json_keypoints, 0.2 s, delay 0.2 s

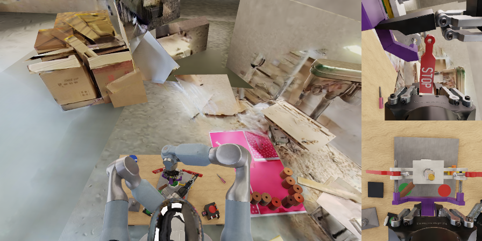R 438 29 564, -5 0 -100, -21 -98 1, 26. L 460 -134 583, 75 -65 -12, -1 -20 98, 28. Camera -59 1 1676, 68 -3 -74, -1 -100 2
{"right": {"points": [443.7, 28.5, 683.7, 443.1, 51.5, 563.7, 433.3, 6.6, 564.0]}, "left": {"points": [370.1, -55.2, 598.2, 459.4, -138.5, 607.0, 459.9, -129.0, 559.9]}}

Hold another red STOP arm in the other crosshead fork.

{"right": {"points": [443.8, 28.6, 683.7, 441.1, 42.6, 563.7, 435.3, 15.5, 563.9]}, "left": {"points": [370.7, -50.6, 588.2, 460.0, -132.2, 588.1, 460.3, -126.2, 558.5]}}
